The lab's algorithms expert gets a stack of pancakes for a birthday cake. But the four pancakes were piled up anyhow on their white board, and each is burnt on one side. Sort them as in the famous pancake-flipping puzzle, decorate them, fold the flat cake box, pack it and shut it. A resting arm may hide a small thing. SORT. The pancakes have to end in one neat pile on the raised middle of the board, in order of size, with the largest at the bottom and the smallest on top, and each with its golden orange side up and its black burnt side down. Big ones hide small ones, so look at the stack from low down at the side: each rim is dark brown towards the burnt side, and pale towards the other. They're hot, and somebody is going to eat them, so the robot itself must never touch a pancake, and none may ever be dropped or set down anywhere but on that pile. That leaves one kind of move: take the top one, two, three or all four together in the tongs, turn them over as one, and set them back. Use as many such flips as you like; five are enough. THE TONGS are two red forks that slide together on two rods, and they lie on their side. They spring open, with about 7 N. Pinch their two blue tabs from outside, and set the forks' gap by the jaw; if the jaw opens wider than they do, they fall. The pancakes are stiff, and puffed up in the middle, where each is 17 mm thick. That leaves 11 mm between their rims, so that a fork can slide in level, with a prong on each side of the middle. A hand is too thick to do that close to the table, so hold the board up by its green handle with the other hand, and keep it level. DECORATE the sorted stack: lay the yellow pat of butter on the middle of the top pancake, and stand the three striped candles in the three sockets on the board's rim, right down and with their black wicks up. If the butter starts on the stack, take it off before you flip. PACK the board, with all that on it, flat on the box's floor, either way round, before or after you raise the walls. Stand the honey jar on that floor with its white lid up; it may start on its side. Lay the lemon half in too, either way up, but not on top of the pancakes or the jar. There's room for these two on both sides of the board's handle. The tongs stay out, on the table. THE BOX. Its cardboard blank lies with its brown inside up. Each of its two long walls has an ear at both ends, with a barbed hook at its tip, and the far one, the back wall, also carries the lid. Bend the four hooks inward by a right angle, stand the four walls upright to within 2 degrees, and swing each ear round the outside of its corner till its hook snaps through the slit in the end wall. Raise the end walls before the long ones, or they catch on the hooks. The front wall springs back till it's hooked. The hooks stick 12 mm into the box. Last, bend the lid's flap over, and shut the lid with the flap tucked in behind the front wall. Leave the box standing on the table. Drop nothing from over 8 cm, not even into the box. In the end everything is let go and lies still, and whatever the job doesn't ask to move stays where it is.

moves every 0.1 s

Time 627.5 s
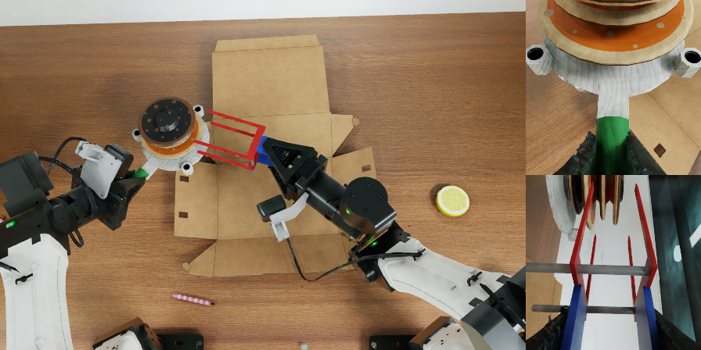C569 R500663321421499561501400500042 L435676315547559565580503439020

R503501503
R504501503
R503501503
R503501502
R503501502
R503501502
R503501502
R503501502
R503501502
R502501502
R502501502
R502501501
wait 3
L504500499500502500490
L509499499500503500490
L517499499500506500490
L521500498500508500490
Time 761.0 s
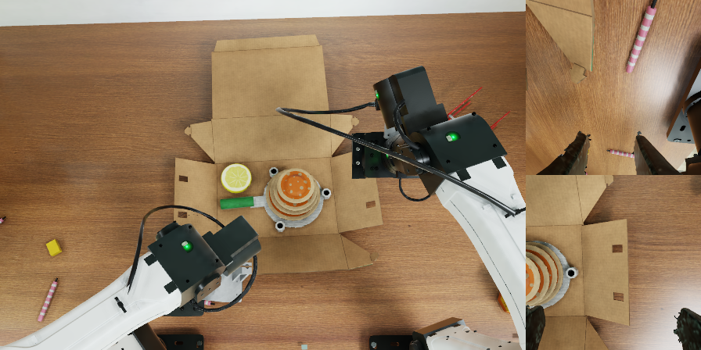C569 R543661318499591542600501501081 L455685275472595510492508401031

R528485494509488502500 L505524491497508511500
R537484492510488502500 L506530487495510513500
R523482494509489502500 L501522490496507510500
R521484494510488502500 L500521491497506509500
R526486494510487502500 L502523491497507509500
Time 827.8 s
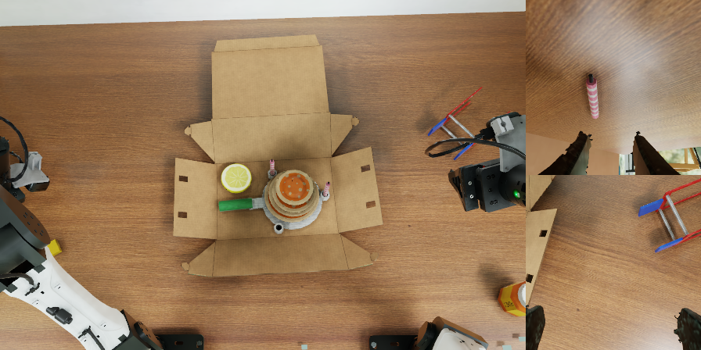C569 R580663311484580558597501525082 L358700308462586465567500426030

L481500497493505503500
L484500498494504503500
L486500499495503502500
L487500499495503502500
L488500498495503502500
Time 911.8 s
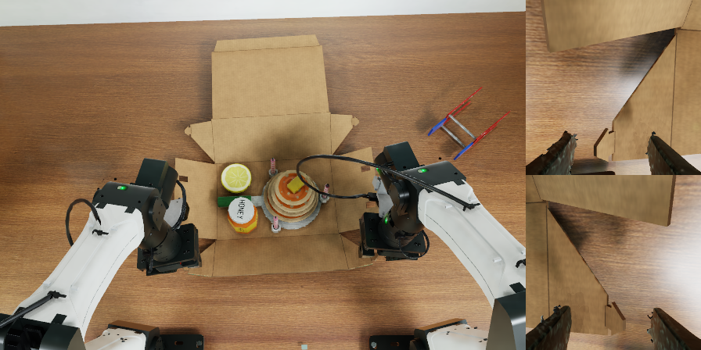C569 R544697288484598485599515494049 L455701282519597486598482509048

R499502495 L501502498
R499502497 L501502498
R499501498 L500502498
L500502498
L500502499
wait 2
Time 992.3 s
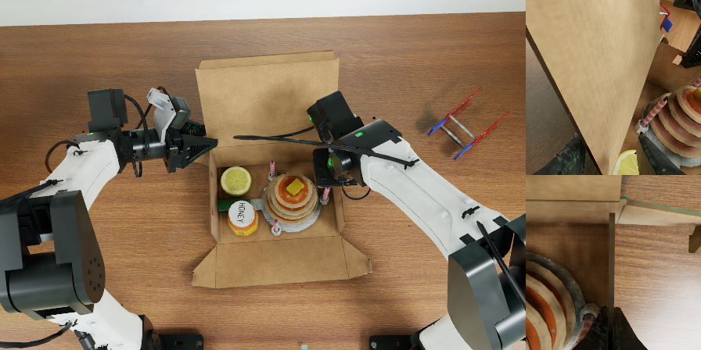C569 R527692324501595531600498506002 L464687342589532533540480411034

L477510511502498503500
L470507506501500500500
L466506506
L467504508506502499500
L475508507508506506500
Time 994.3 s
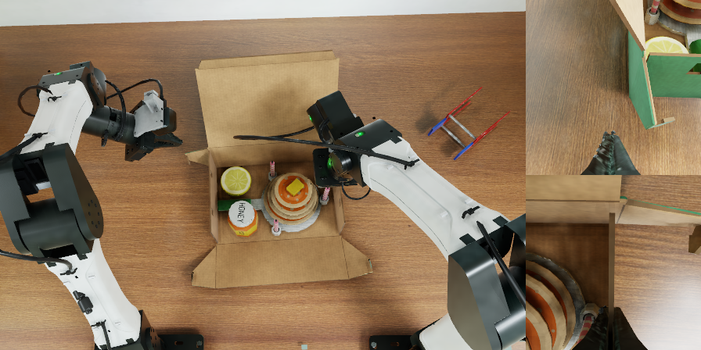C569 R527692324501595531600498505002 L446695344576565506504503400000

L503518497495500499500
L503514498496500499500
L503511499497500499500
L504508500
L504505501499500499500
L504503502
L504502502
L504502502
L503502503
L503502504
L503502504
L503502504
L503502504
L503502504
L502503503
L502503502
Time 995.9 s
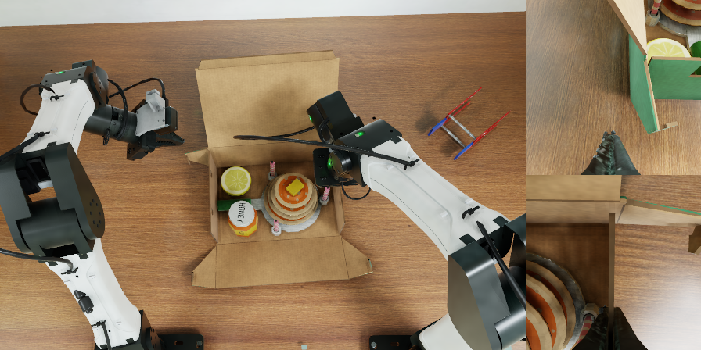C569 R527692324501595531600498505002 L447695345576565506504504400000

L501504501
L501504501
L501504501
L501504501
L501504501
L500504500
L500503500
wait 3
L508505497
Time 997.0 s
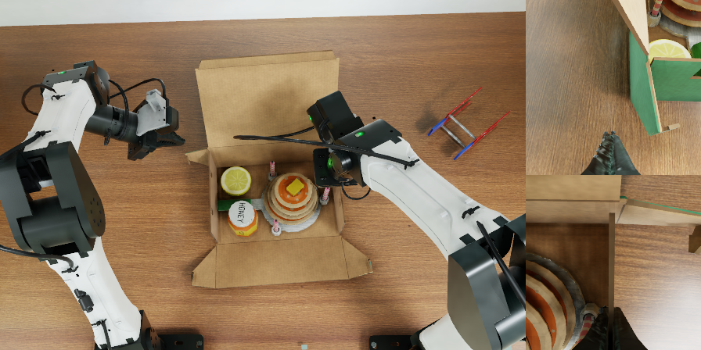C569 R527692324501595531600498505002 L448696345576564506504504400000

L515509494501501500500
L518511483
L516507475
L510497472
L508489472
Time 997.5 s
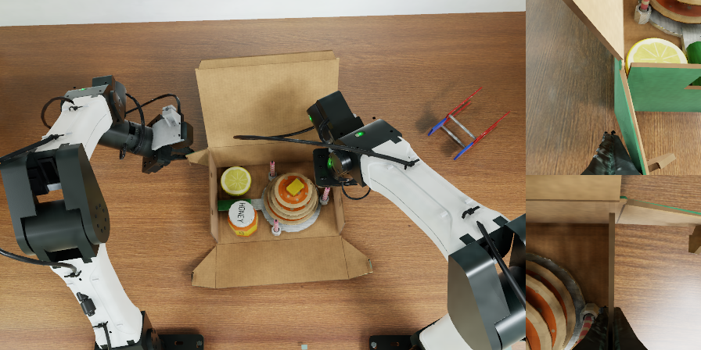C569 R527692324501595531600498505002 L453702339577564504503502400000

L510488472
L513490474
L512492480
L508493485
L505494490
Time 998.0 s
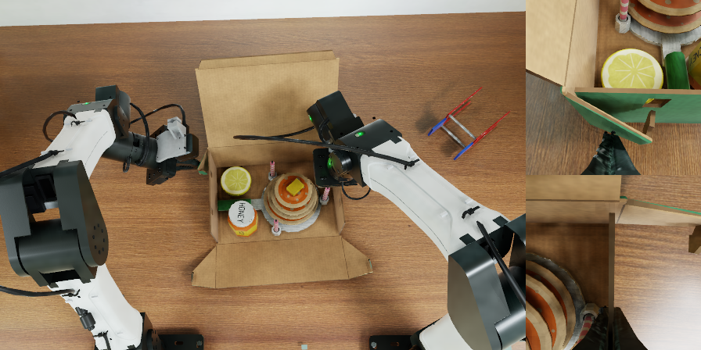C569 R527692324501595531600498505002 L456701334576564505504503400000

L503494491
L503494492
L503494492
L503494492
L503494492
L503494494
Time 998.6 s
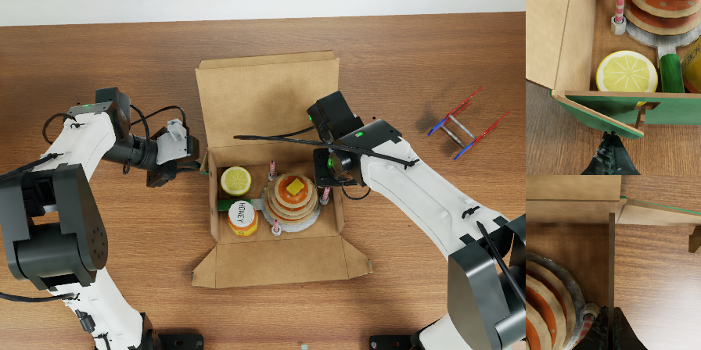C569 R527692324501595531600498505002 L457700332576564505504504400000

L506496496
L509498496
L511499495
L511500495499501500500
L512500495
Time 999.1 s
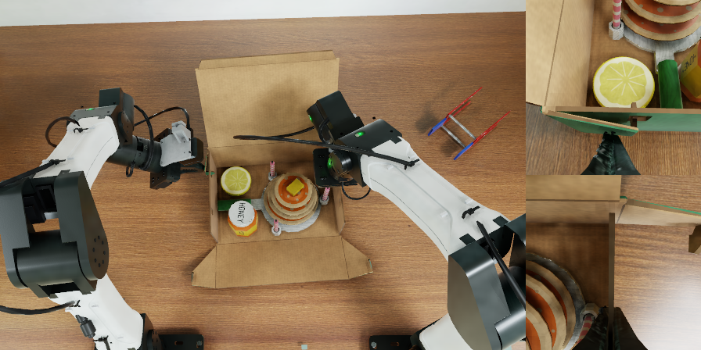C569 R527692324501595531600498505002 L458699332576565506504505400000

L514501495499503499500
L515502494499504498500
L517502493499505498500
L513502494499503498500
L512502494499503498500
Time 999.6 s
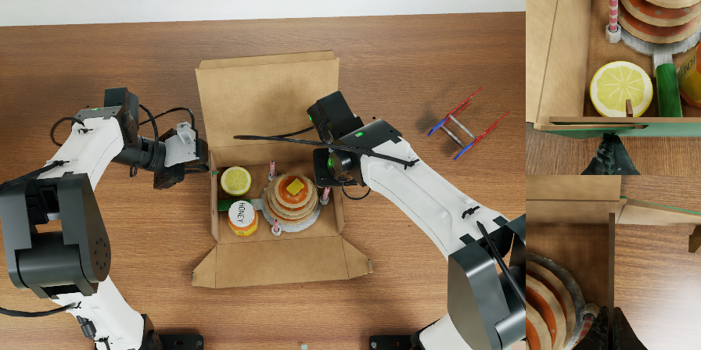C569 R527692324501595531600498505002 L460699331575566505503505400000

L512502494498503498500
L512502494498503497500
L512502494498503497500
L512502494498503497500
L512502494498503497500
L512502494498503497500
L512502495498503498500
L512502494498503498500
L512502494498503497500
L512501495498503497500
L512501495498503497500
L511501495499503497500
L511501495499503497500
L512501495499503497500
L512501495498503497500
L512501494498503497500
L511501495499503497500
L511501495499503497500
L512501495498503497500
L512501494498503497500
L511501495499503497500
L511501495499503497500
L500493499501502500500
L488485503504502503500
L481481505505501503500
L474479510508501504500
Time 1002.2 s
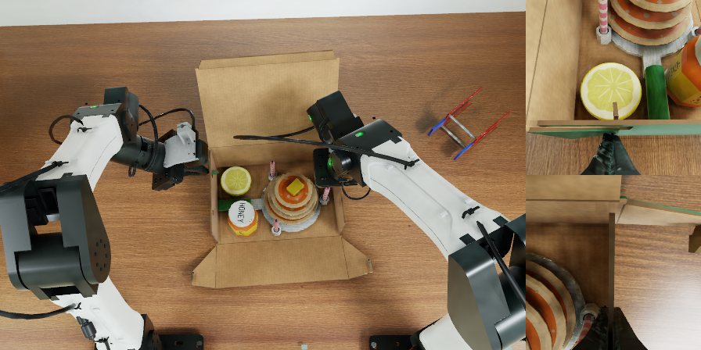C569 R527692324501595531600498505002 L460697330575566502500503400000

L470479511509499504500
L466481511508498504500
L480481499507498506534
L494481487507498508534
L505477474508497512519
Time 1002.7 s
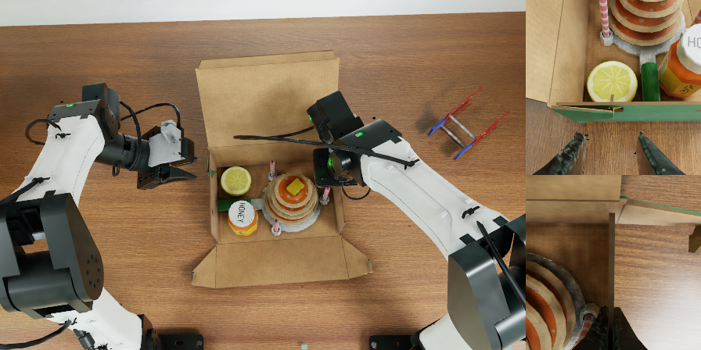C569 R527692324501595531600498505002 L456689327573567508501510401034

L511477467508495514500
L511482467507493515500
L508488469506491515500
L502496478503490513500
L502502478503489514500
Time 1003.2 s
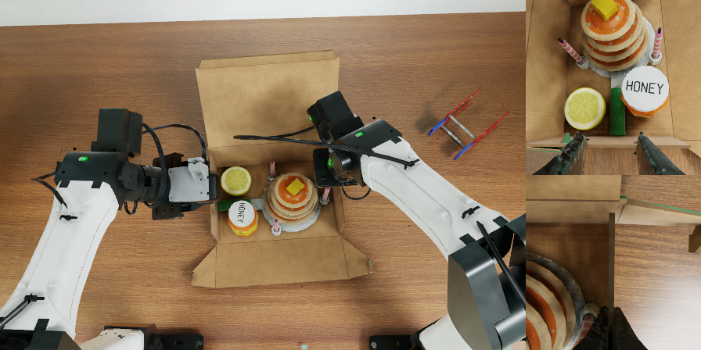C569 R527692324501595531600498505002 L466679312565574518500524403034

L505505477504489515500
L504505478504489514500
L502508480506487514500
L503514480506486515500
L498514487504487513500
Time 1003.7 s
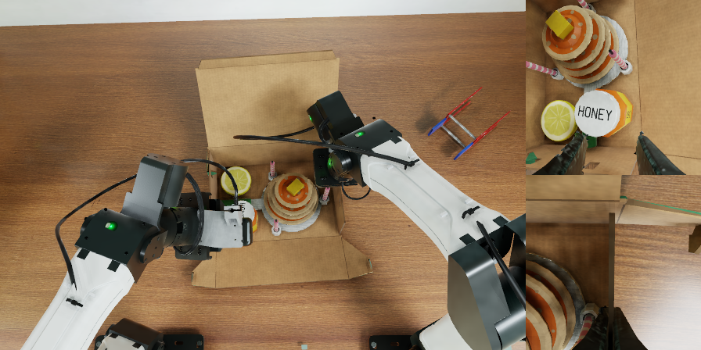C569 R527692324501595531600498505002 L476679297555579526497533406034

L496515491505485513500
L498518491507485513500
L501521486508486514500
L500521489510484513500
L499524493510483513500
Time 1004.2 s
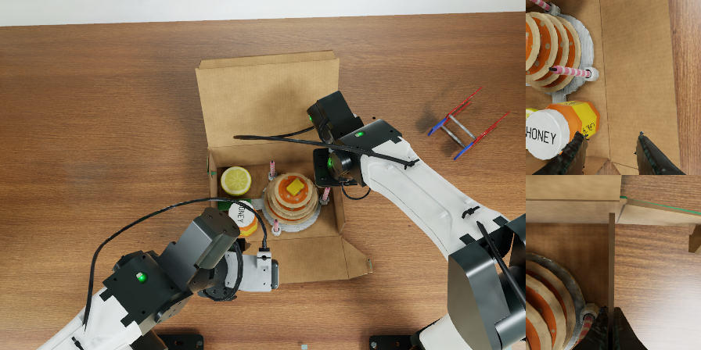C569 R527692324501595531600498505002 L483687285545583531493538408034

L498526495511482513500
L498526498512482512500
L497524502513482510500
L495519506513483508500
L493510511511484506500
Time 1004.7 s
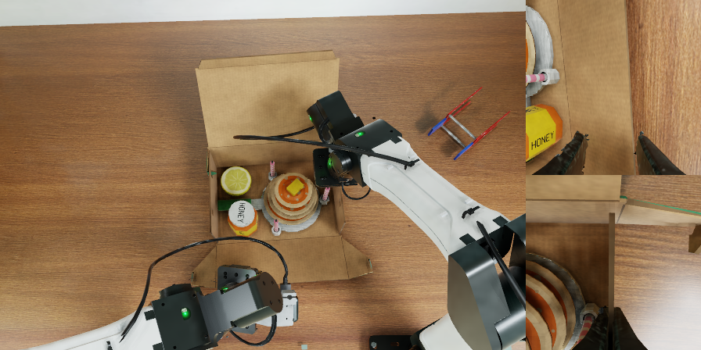C569 R527692324501595531600498505002 L487697275533586540493544411034

L494508512510486505500
L496507512510488504500
L496508510509490504500
L496506511509491504500
L496505512509492503500
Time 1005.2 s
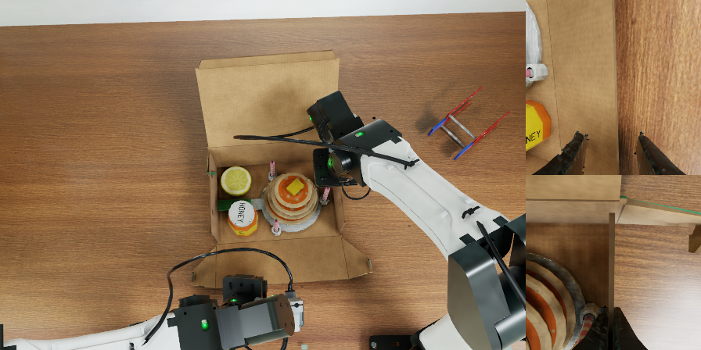C569 R527692324501595531600498505002 L488701273528585544496547412034

L497504512509493503500
L496504512508493503500
L495501513508493503500
L494499514507493503500
L496498512506495502500
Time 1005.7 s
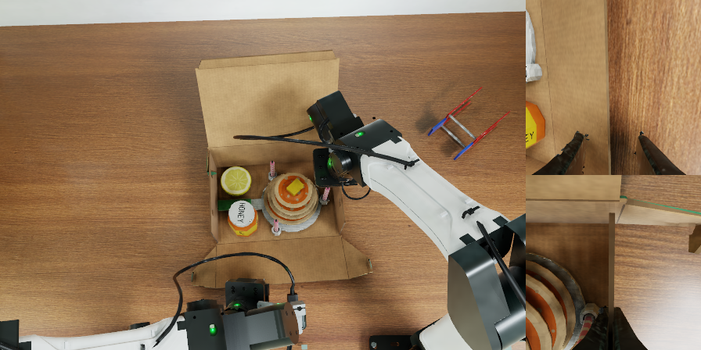C569 R527692324501595531600498505002 L488703273527585546497549413034

L497498510504496501500
L497498510504496501500
L497498510504496501500
L497498510504496501500
L497498510505496501500
L497498511505496501500
L497498510505496502500
L497498510505496502500
L497498510505496502500
L497497510505496501500
L497497510505497501500
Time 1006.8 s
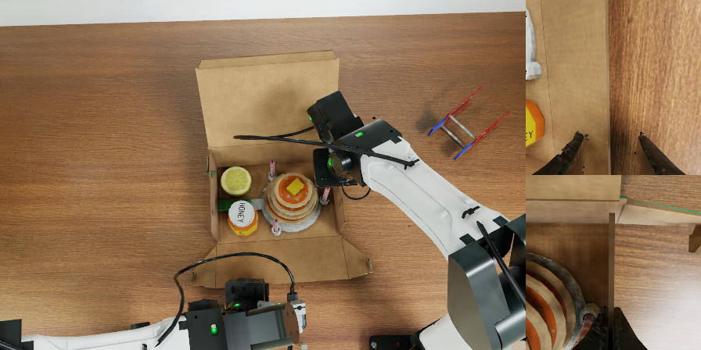C569 R527692324501595531600498505002 L488703273526585547497549413034

L498497509504497501500
L498497508504497501500
L498497508504497501500
L498497508504498501500
L499497508503498501500
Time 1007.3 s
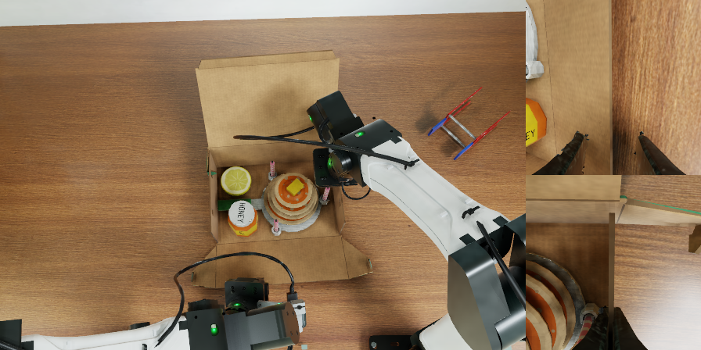C569 R527692324501595531600498505002 L488703273526584547498549413034

L499497508503498501500
L499497508503498501500
L499497507503498501500
L499497507503498501500
L499497506503498501500
L500497506503499500500
L500497506503499500500
L500497506503499500500
L500497506503498500500
L500497506503498500500
L500497506503499500500
L500497506
L500497506
L500497505
L501502508
R500500499 L502506510502498500500
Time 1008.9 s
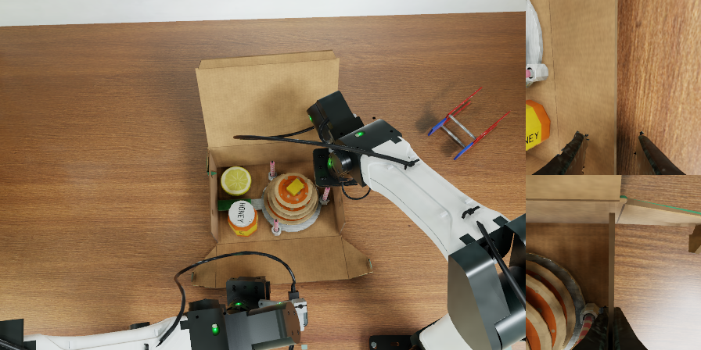C569 R527692324501595531600498505002 L489703274527583549499551414034

L499510511
L495510508501499503500
L496508507
L497508506
L497510507
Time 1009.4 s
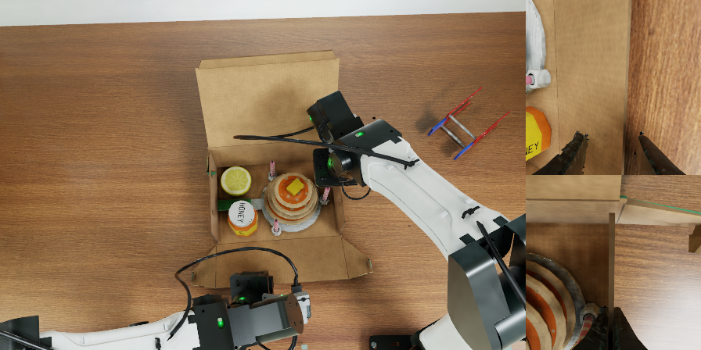C569 R527692324501595531600498505002 L490705277527582550501552414034

L496511506
L497511506
L497508503
L496507502
L496505501
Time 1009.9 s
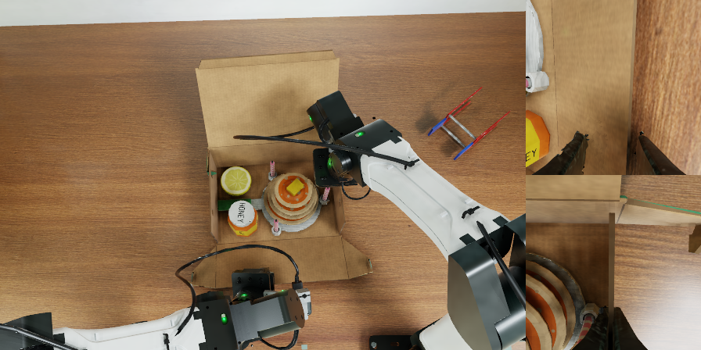C569 R527692324501595531600498505002 L490707278526582551501552415034

L496505501
L496504500
L496504500
L496504500
L496504500
L496504500
L497504500
L499503500
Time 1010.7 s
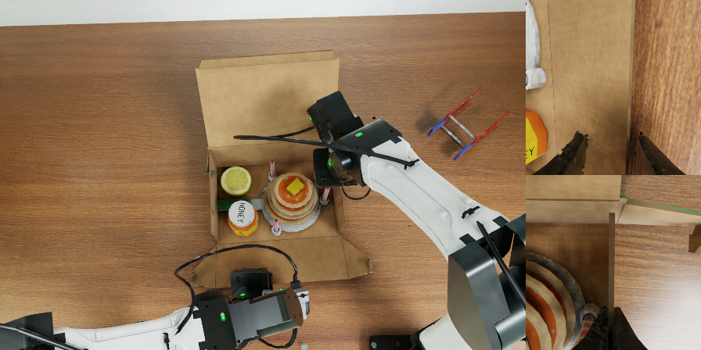C569 R527692324501595531600498505002 L489708278525583550500552415034

hold
hold
hold
hold
L500500500500499500487
L500500500500499500487
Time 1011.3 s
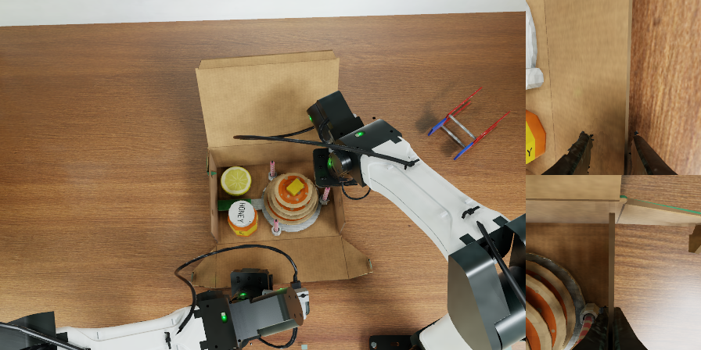C569 R527692324501595531600498505002 L489708278525583550499552414025

L500500500500499499494
hold
hold
hold
L499486506496499499491
L499473511492499499491
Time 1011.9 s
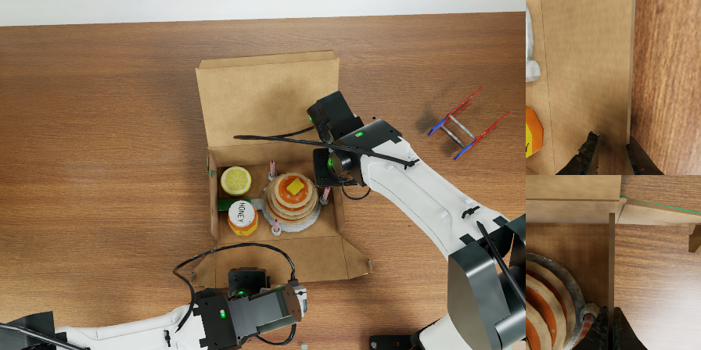C569 R527692324501595531600498505002 L488707279522585548500549413017

L504460523489501496490
L506456534487502495492
L506465534485502495488
L506478528484502495491
L507494509483504496500
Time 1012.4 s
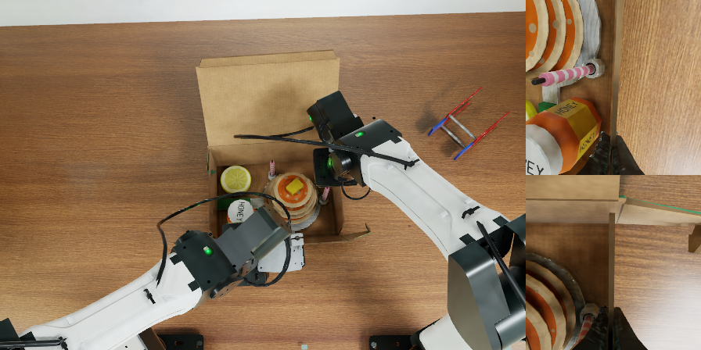C569 R527692324501595531600498504002 L487695292523592532502533406003

L507497502481503495500
L507498502481501495500
L508498502480500494500
L508499498485499495499
L508499498485499495499
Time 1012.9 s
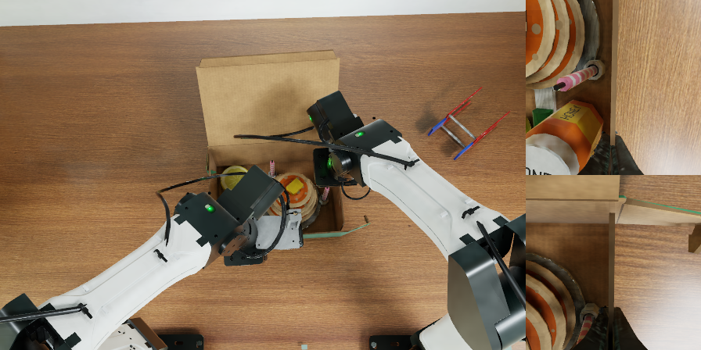C569 R527692324501595531600498504002 L486694297525596516500516401003

L507500498483499495499
L508499500481499494499
L509499499484499494499
L509500496489498494499
L509500493492498495499
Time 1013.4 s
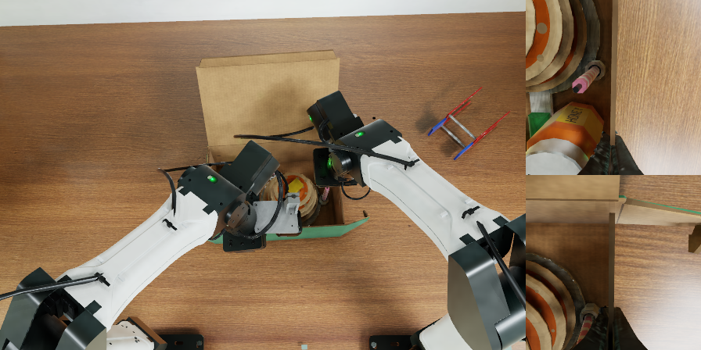C569 R527692324501595531600498504002 L486694299525597504500504400003

L508500491492498496499
L508500492492498495499
L508500492492498495499
L508500492492498495499
L508500491492498496499
L508500492493498496499
L508500492493498495499
L508500492493498496499
L508500491492498496499
L508500491492498496499
L508500492493498496499
R500500500500500500525 L504500496497499498499
R500499499500500500525 L500500500500500500499
R499493503502500501515
R496481509506500502500
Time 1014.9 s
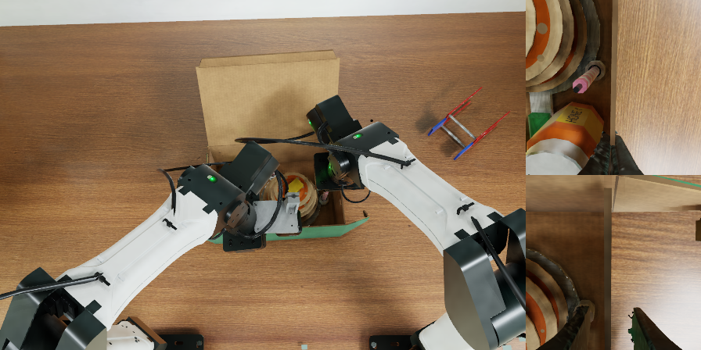C569 R528695323502596528600496504026 L486694299526597504500504400003

R496465507508500503500
R496450505509500503500
R494448509511500504500
R492440513513500506500
R494438509512500505500
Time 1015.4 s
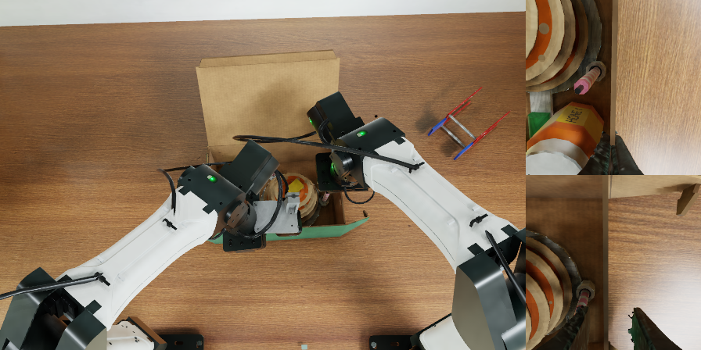C569 R528688319503597525600495504026 L486694299526597504500504400003

R496432511512497506474
R496427516514494508474
R497426519514490508494
R500426518514487508500
R501431517513487508500
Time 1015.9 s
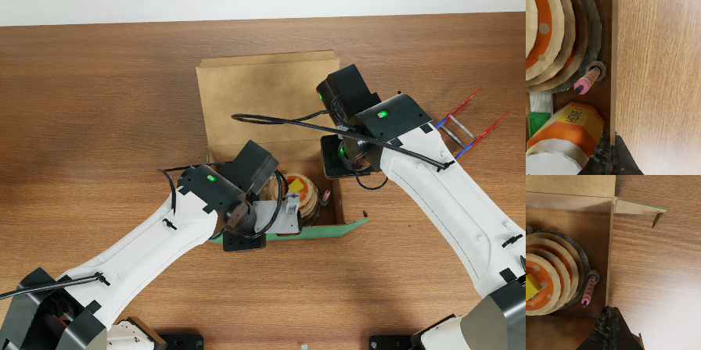C569 R529671321498596529599498511000 L486694299526597504500504400003

R502435517514482509500
R503439518515478510500
R505447521516474510500
R504452522517472510500
R503459519517470510500
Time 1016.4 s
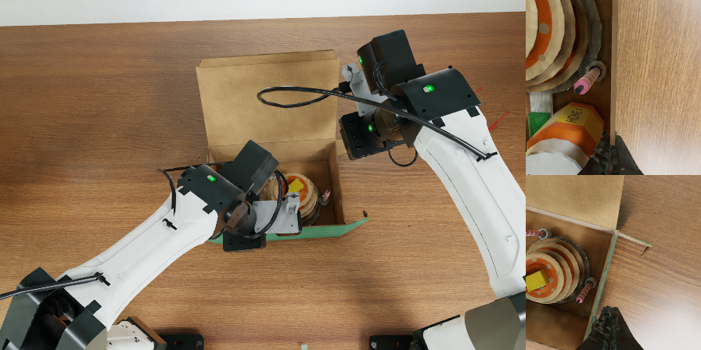C569 R534661327483593532594506533000 L486694299526597504500504400003

R501462520517469510500
R502471518517469510500
R502479518516469510500
R501483519516468510500
R500485520516468510500
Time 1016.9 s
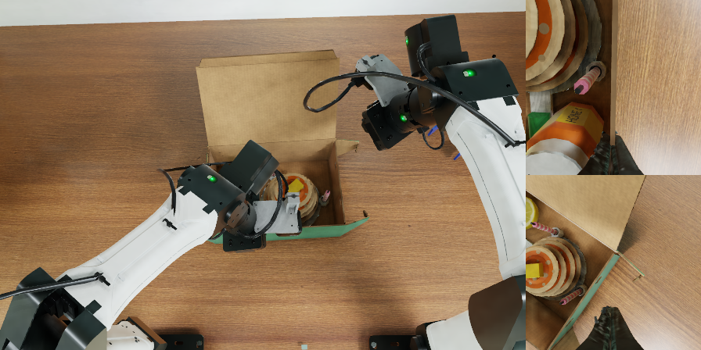C569 R539661332462587530578513562000 L486694299526597504500504400003

R500487520517468510500
R500487520518469510500
R501487522519469510500
R502488523520469511500
R503491523520469511500
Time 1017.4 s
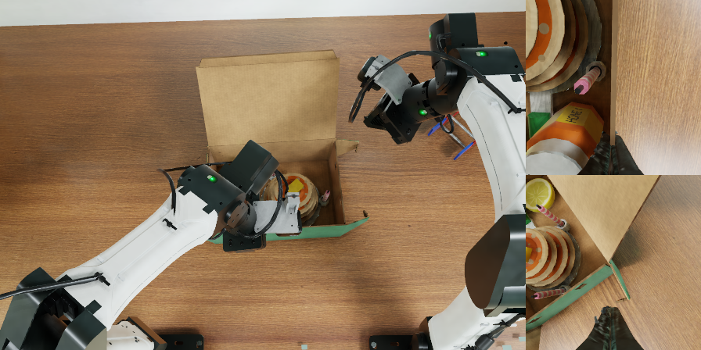C569 R543669339443580520551516584000 L486694299526597504500504400003

R503493522520470511500
R504496523520470511500
R505498523520470511500
R506502524521471511500
R506505525522471511500
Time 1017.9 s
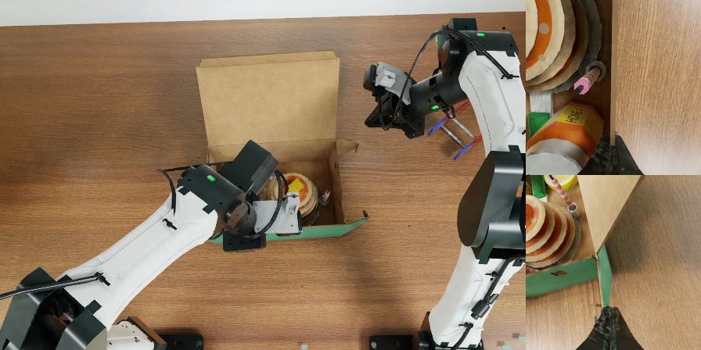C569 R547680345429571502518516597000 L486694299526597504500504400003

R504508523522476510500
R502509522522481508500
R501501518519487506500
R498497516516492505500
R497495515513495504500
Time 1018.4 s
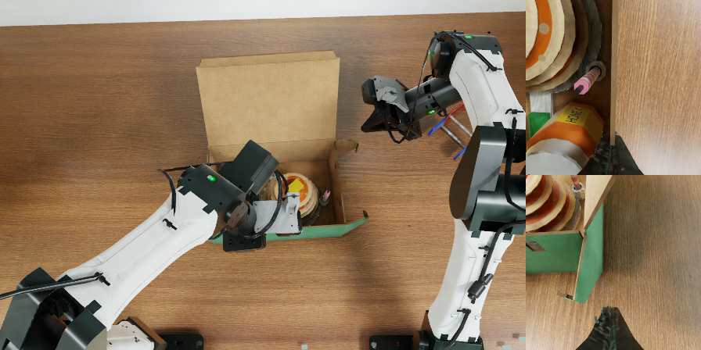C569 R547690349425566494498507600000 L486694299526597504500504400003

R495496510510497504500
R495498507507499503500
R495498505505499503500
R495495505505499503500
R494495506505499503500
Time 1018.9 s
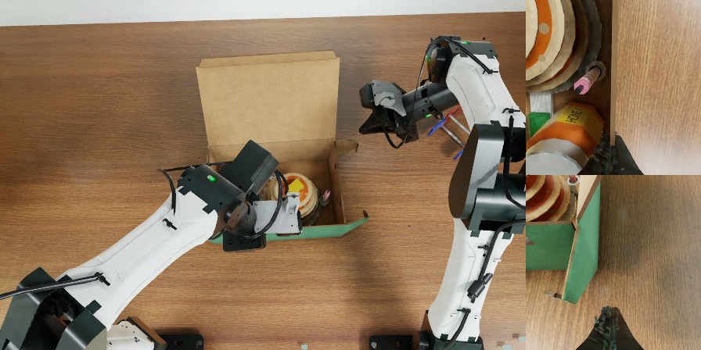C569 R547693349425565494497506600000 L486694299526597504500504400003

R494495506505499503500
R495493507505499503500
R496491507505500503500
R497492507505500503500
R498494506504500502500
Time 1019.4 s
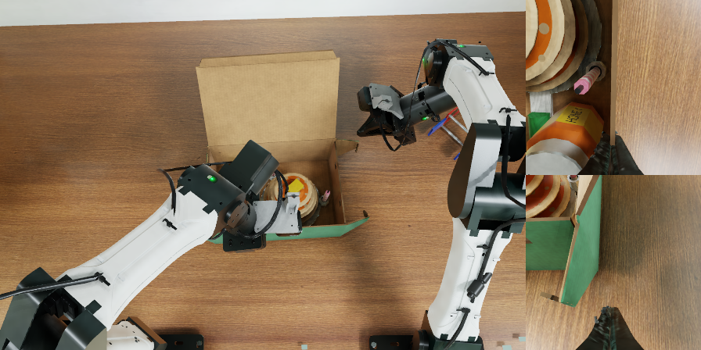C569 R546695348424565494497506600000 L486694299526597504500504400003

R498492506505500502500
R498492507505500502500
R498490507505500502500
R498489508505500502500
R498489508505500502500
R498489508505500502500
R498489508505500502500
R498489508505500502500
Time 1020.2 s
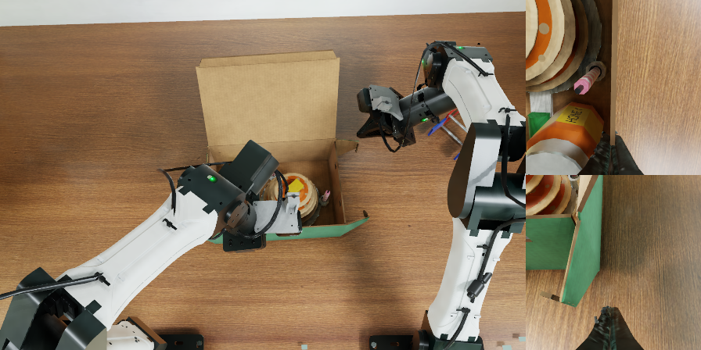C569 R546696348424565494497506600000 L486694299526597504500504400003

R498489508505500502500
R499490508505500502500
R499491507505500501500
R500493505504500501500
R500494503
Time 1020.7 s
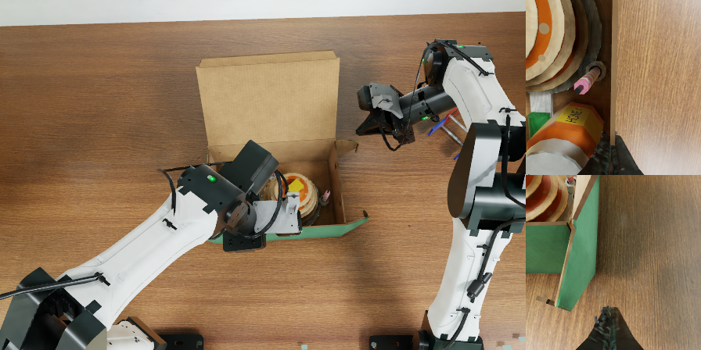C569 R545695349423564495497505600000 L486694299526597504500504400003

R500494503
R501494502
R501494502
R501494503
R501494503
R501494503
R501494503
R501494503
R501494503
R494498497503499500500 L500500501
R488501492503498500500
R486502480
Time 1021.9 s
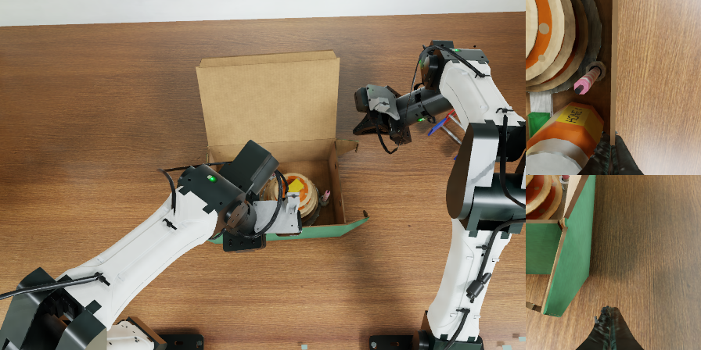C569 R544697349423564496496501600000 L486694299526597504500504400003

R488499473
R493493472
R496491471
R492492471
R489494472
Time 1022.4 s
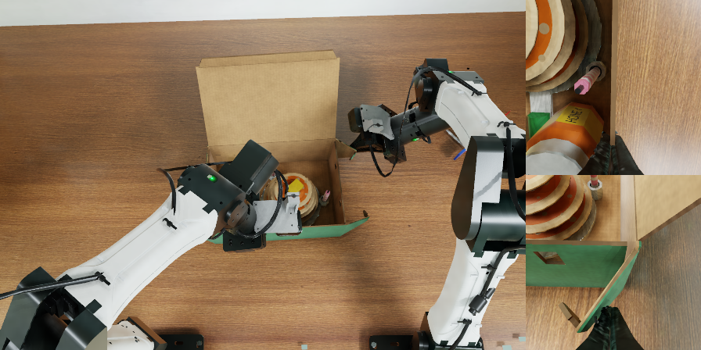C569 R541697340423564497495499600000 L486694299526597504500504400003

R490495478
R494495485
R496495490
R497496492
R497496492
